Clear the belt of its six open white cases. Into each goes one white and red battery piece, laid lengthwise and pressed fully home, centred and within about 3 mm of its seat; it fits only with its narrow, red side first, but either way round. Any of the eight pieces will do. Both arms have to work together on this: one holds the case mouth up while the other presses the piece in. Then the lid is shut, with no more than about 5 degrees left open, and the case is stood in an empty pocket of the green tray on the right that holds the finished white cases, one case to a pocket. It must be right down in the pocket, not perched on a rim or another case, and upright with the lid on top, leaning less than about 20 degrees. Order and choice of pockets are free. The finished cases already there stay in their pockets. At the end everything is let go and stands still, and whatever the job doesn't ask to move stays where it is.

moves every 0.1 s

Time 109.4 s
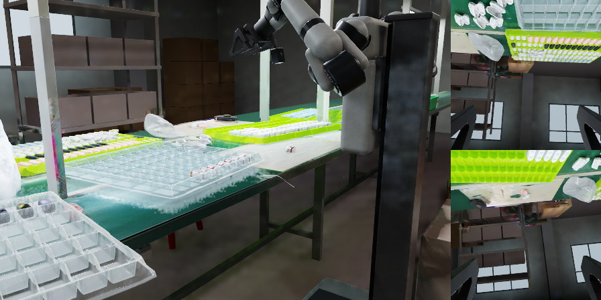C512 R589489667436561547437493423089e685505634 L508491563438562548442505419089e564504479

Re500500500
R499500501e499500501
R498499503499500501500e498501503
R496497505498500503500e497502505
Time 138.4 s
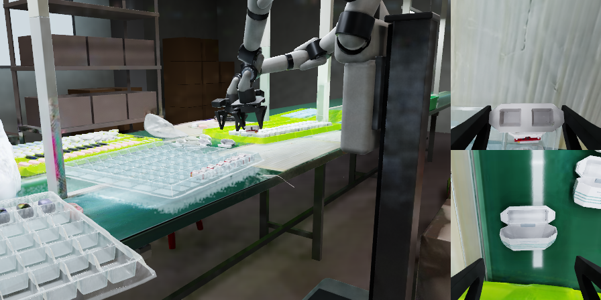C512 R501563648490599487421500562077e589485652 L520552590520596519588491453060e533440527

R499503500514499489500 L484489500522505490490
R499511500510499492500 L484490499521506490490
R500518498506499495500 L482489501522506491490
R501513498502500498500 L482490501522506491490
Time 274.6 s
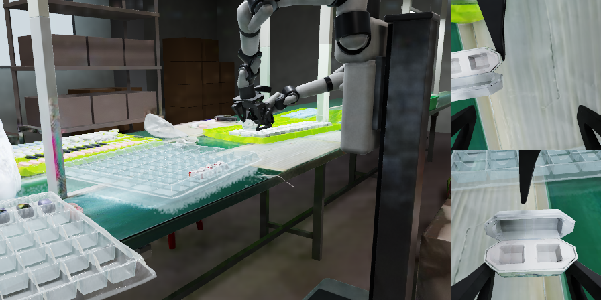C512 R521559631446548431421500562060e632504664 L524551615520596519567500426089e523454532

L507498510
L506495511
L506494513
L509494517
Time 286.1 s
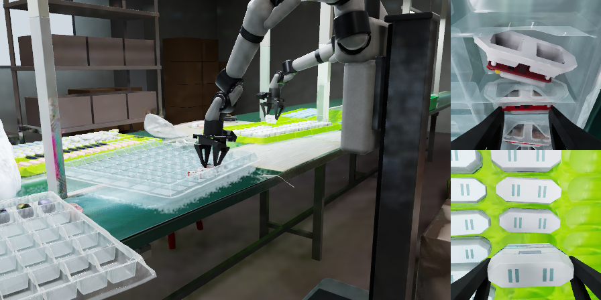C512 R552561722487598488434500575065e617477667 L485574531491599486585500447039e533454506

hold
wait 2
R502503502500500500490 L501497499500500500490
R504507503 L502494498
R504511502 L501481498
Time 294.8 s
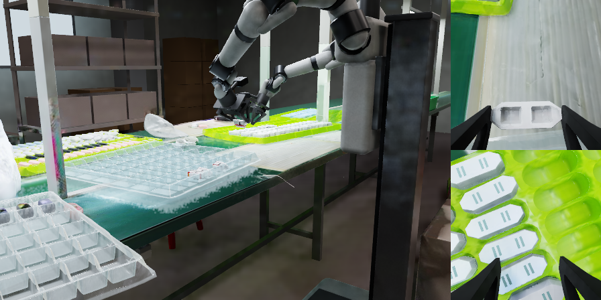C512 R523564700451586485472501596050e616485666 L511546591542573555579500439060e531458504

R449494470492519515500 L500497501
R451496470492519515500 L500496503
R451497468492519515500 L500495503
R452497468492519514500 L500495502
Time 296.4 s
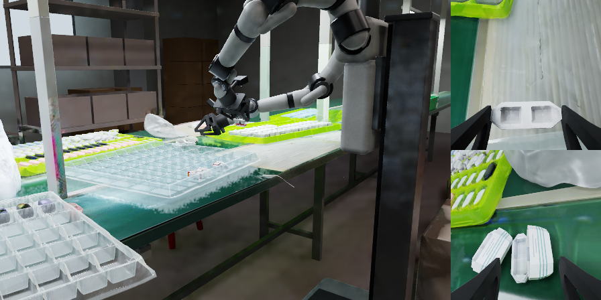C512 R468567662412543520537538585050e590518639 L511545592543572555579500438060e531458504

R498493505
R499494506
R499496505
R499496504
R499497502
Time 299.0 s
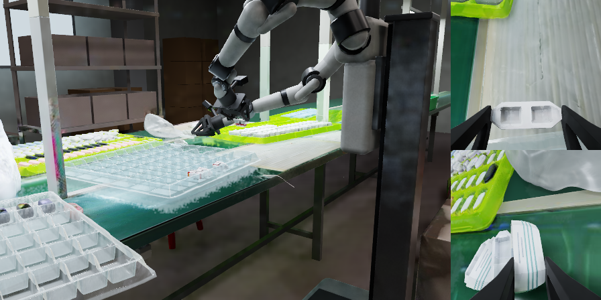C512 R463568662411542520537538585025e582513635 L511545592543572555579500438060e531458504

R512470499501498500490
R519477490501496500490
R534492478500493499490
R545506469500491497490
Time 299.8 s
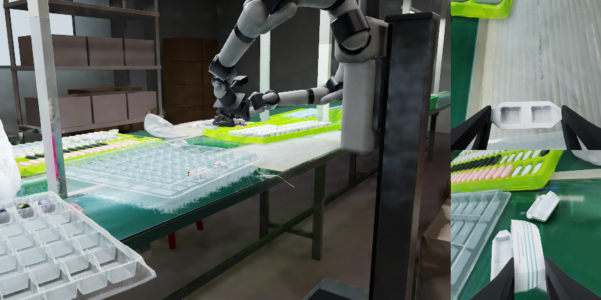C512 R487557639409541498515537592025e612521651 L511545592543572555579500438060e531458504

R523524486500496499490
R513528493
R506531499
R504533498
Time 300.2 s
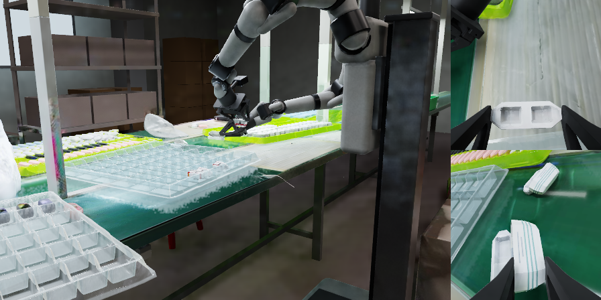C512 R492567638409542497514537592025e616523650 L511545592543572555579500438060e531458504

R501525497
R500518496
R499508497
R500504498
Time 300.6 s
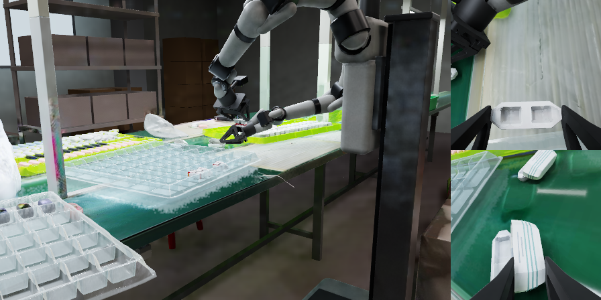C512 R492573637409542496514537592025e616525648 L511545592543572555579500438060e531458504

R500501499500499500527
R500501499500499500527
R500502500500500500525
R500502500500500500506
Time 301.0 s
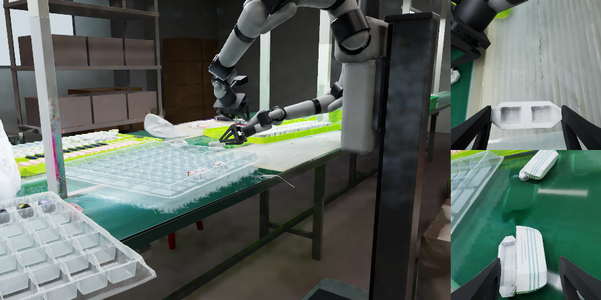C512 R492573637409542496513537592050e615525648 L511545592543572555579500438060e531458504

hold
hold
hold
R500489500
R500478500
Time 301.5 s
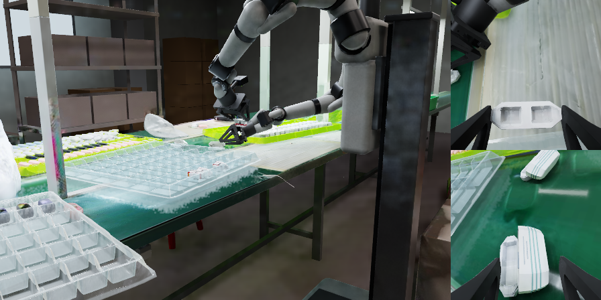C512 R492572636409541495512538592050e616525648 L511545592543572555579500438060e531458504

R500467501501499499500
R501465504503498498500e504490511
R500475504507491495530e499484513
R500488504510486493530
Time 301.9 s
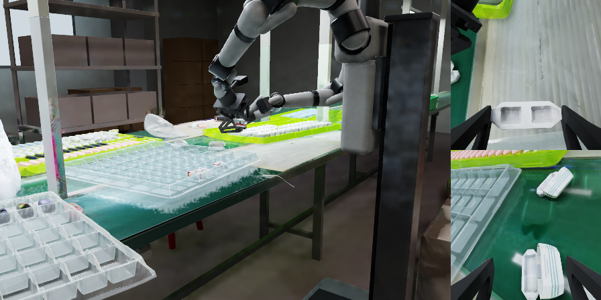C512 R491561635411545489506533594069e615520652 L511545592543572555579500438060e531458504

R500496506513482491519
R500499505515480490500
R499498504515480490500
R497496504515480491500
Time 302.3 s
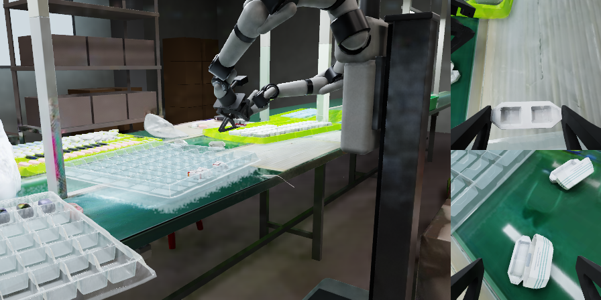C512 R492562636422558478485517597079e611510657 L511545592543572555579500438060e531458504

R497496503514480491500
R496495501514480491500
R496495502515480491500
R496494501515479491500
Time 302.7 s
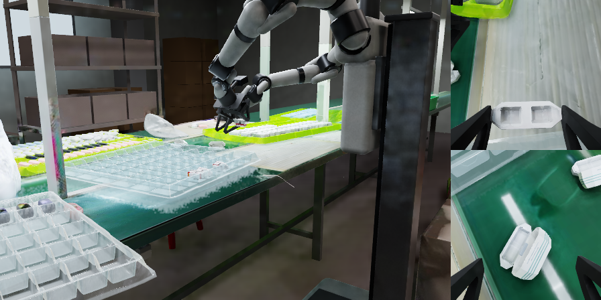C512 R492562636441575470455501590079e601497657 L511545592543572555579500438060e531458504

R496494501514479491500
R496494502514480491500
R496495501514480491500
R496494500514480491500
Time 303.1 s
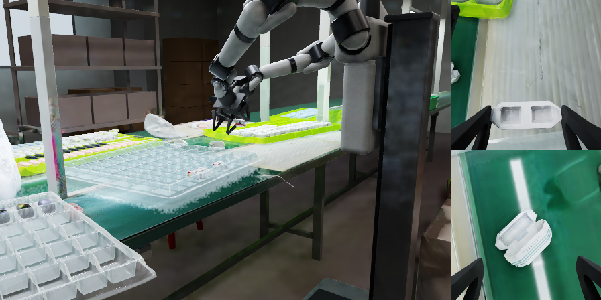C512 R492563637459586470434494575079e593488654 L511545592543572555579500438060e531458504

R495494499514479492500
R494494499514479492500
R495495500514479491500
R495495499514480491500
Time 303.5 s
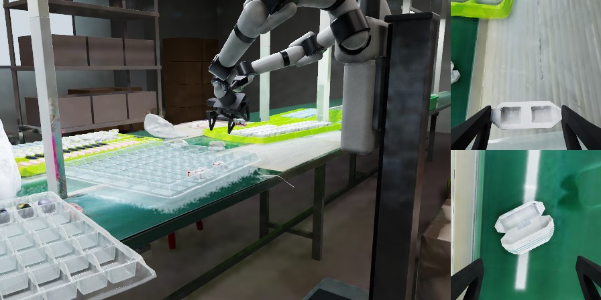C512 R491563638481596480413492548079e583480646 L511545592543572555579500438060e531458504

R495495499514480491500
R496495498514479491500
R496499499512481492500
R496503498510484494500
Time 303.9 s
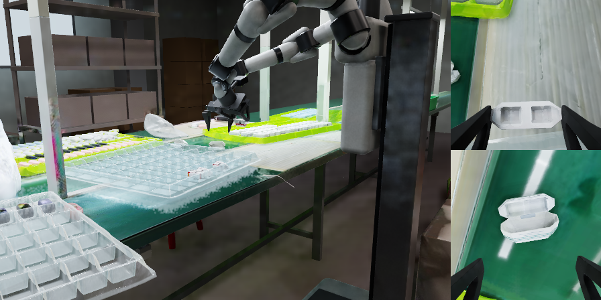C512 R490563638495600493403497524079e577477638 L511545592543572555579500438060e531458504

R498513498507490496500
R499519498504494497500
R501516498501497498500
R501506497
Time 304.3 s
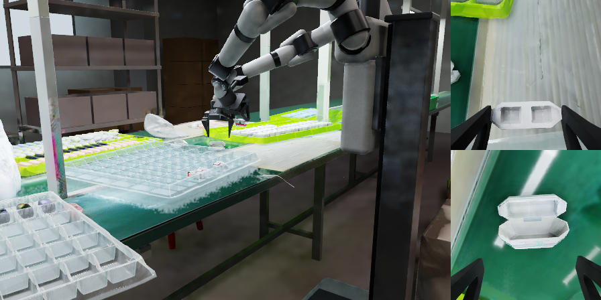C512 R490569638500600501401500514079e573480633 L511545592543572555578500438060e531458504

R498499498
R498498499
R498498498
R499498500
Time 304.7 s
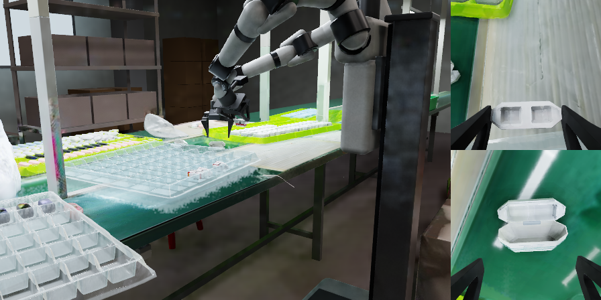C512 R490568638500600500401500513079e573480632 L511545592543572555578500438060e531458504

hold
R498506500
R497511499500498500500
R498515497
R499511495
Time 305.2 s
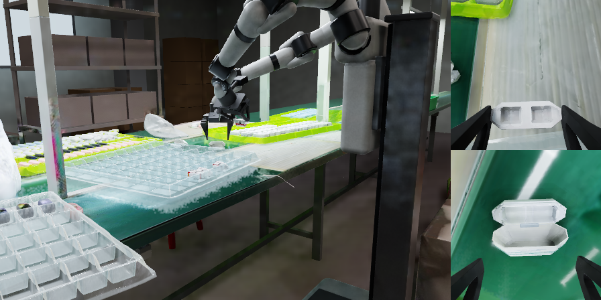C512 R489571638501600501401500512079e571482630 L511545592543572555578500438060e531458504

R499508496
R498507497
R499509498
R499506499
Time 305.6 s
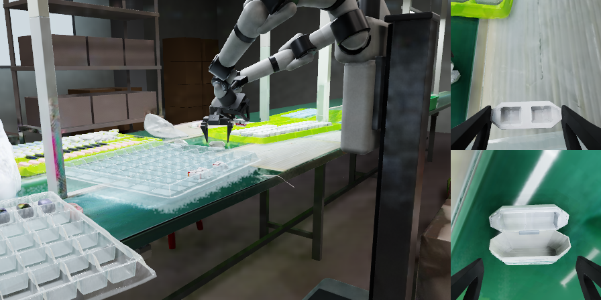C512 R489574638501600501401501512079e570483628 L511545592543572555578500438060e531458504

R499506498
R499507498
R499509498
R499506498
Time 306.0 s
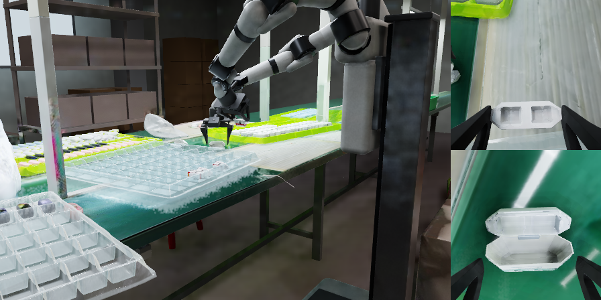C512 R489576638501600501401500512079e570484627 L511545592543572555578500438060e531458504

R499503497
R499501497
R499501498
hold
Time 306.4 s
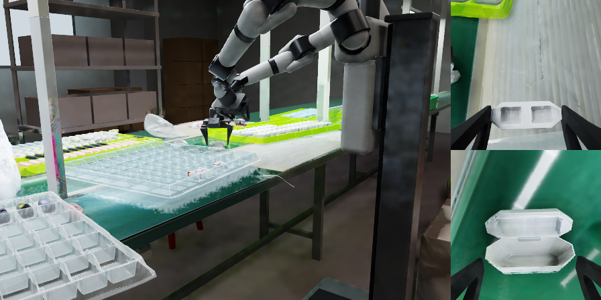C512 R489576638501600501401500511079e569484627 L511545592543572555578500438060e531458504

hold
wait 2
R500501498500499500500
R501502497
R501501498
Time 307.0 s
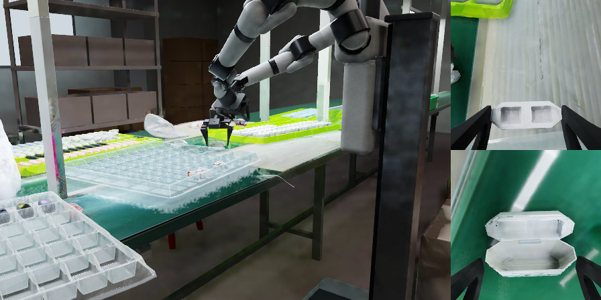C512 R489577637500600501401500510079e570484626 L511545592543572555578500438060e531458504

hold
R500499501500500500460
R500499501500500500460
R500499502500500500460
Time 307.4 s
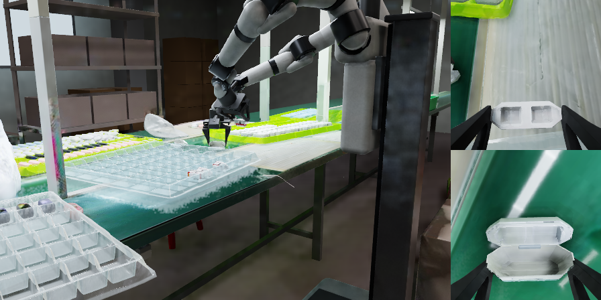C512 R489577637500600501401500510063e570485626 L511545592543572555578500438060e531458504

R500499501500500500460
R500500502500500500460
R500500501500500500460
R500490501
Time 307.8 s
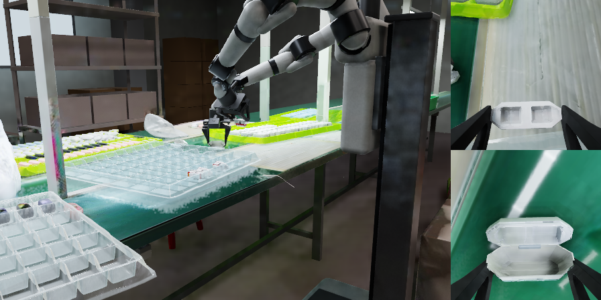C512 R489576636500600500401500510063e570484626 L511545592543572555578500438060e531458504

R500480501
R501469503498502502490
R503465505497503503490
R512477509490507505490
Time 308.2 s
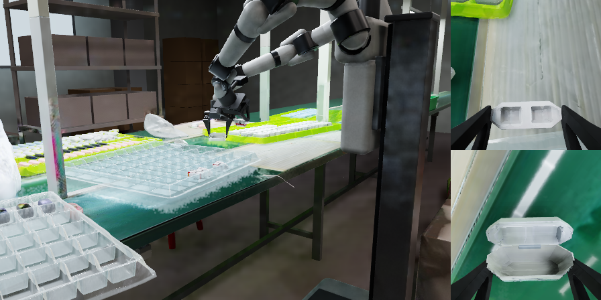C512 R490566633497600493401498511063e575479635 L511545592543572555578500438060e531458504

R517487510484510507490
R524495512480512508490
R525498511480513508490
R524499507479513508490
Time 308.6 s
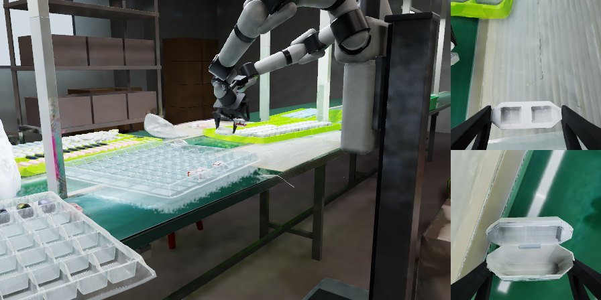C512 R498563635484593468404493528063e588478650 L511545592543572555578500438060e530458504

R523498504478512509490
R522497504478512509490 L501491524
R523498505478513509490 L502481548499501499490
R523498504478513509490 L504473565
